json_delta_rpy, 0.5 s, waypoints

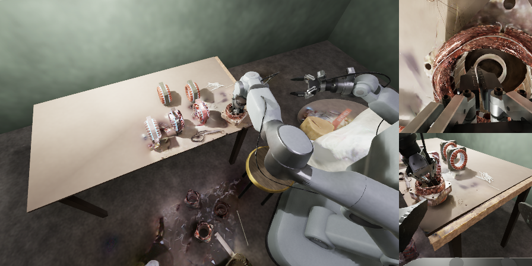R 418 -324 171, 92 27 -28, 28 -96 0, 100. L 622 -143 23, 25 -21 -95, -71 62 -32, 3. Camera 431 508 825, 29 -46 -84, -85 -53 0

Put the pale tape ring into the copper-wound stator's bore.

{"left": {"position": {"x": 0.5, "y": -0.2, "z": -2.6}, "rotation": {"roll": 0.1, "pitch": 0.0, "yaw": -0.2}, "grip": 0.15}}
